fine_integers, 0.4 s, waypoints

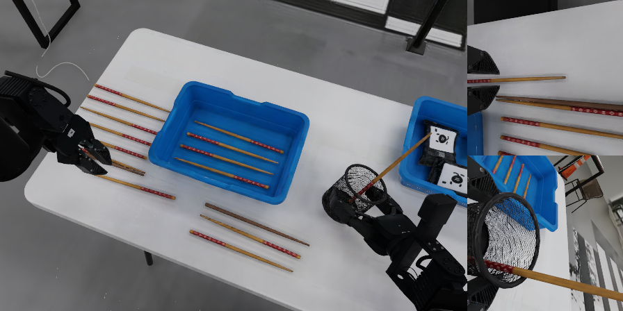R 515 -55 94, 64 66 -41, 55 -75 -36, 86. L 359 449 88, 6 -28 -96, 100 7 5, 17. Camera 136 43 835, 42 18 -89, 40 -92 0
51536,-5489,9447,-21724,-4353,-11856,8596,35905,44884,8761,19788,21062,-2391,1683

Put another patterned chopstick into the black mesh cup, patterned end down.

51541,-5610,9371,-21725,-4406,-12022,4473,35995,44744,6484,19254,21571,-3003,1641
